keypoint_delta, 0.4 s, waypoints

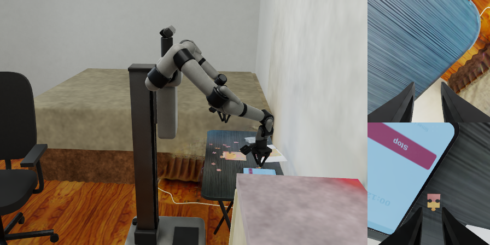R 380 795 1581, 1 100 0, -39 0 92, 22. L 253 740 2064, 1 100 -1, -54 1 84, 30. Base. Camera 822, 0 34 94, 100 0 0

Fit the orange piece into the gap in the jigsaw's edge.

R497515501498500505501500497 L500500500503500496498500504 B500500500
